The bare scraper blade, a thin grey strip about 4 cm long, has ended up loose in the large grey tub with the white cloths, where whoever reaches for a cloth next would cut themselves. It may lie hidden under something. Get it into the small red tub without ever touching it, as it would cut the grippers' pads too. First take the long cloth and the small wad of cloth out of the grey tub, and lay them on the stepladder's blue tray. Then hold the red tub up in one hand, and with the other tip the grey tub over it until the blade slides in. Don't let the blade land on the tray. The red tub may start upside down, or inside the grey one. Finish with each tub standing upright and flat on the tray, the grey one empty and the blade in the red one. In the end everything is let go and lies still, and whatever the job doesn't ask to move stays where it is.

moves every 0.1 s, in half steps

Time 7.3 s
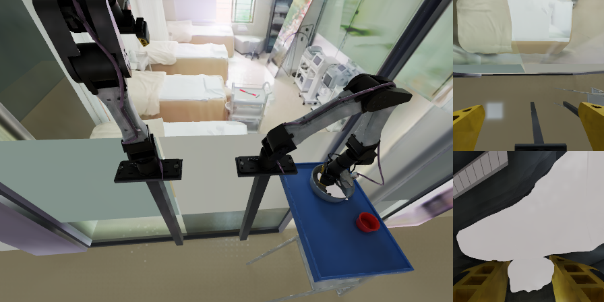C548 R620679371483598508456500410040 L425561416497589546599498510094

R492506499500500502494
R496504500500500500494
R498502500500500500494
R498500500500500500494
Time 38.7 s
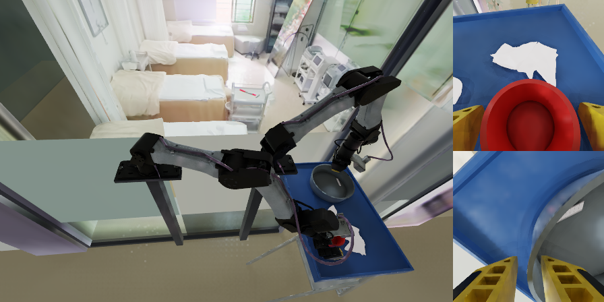C548 R637673383498600492453492412024 L612677307584555496495500400094

R498516498 L496510504501504506500
R496516496 L496508504501504506500
R496516496 L496508504501504506500
R496514496 L498506504
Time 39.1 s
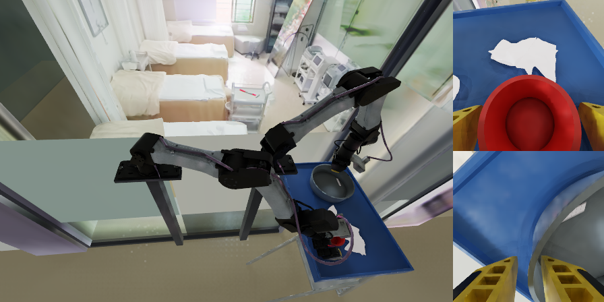C548 R637675383497600492453492412024 L611678307583556496494501400094

R498510498 L500502504
R500504498500500502476 L502498502502500500468
R502498498500500500476 L502496500500500498468
R502498498500500500492 L502494498500500498483
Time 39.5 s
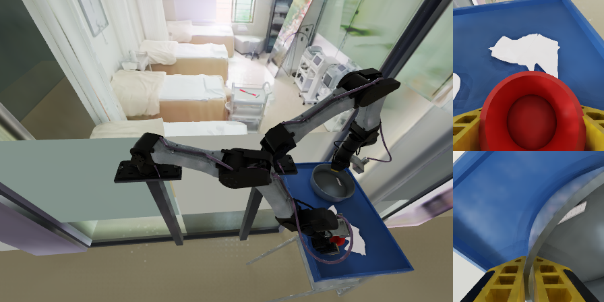C548 R637675383496600492453491412005 L611679308582557495494501400067

L504494498500500498495
L504494498500500498495
L502494498
L502496498500500498506
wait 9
R513486489501506494496 L500486498
R528470479503512490496 L500476498
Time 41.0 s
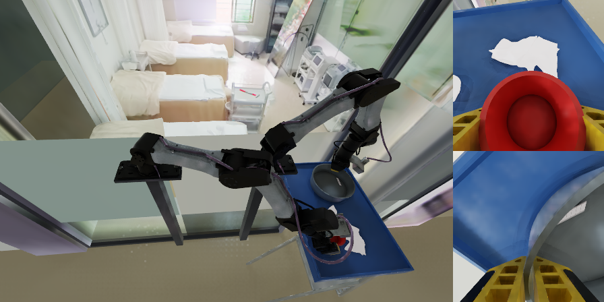C548 R637675382496600492453491412005 L611678307582557495493501400067

R548436459504520480496 L500454498
R566400440505528470496 L500432500
R575364427504532462496 L508400497
R576344425502530456496 L521376494
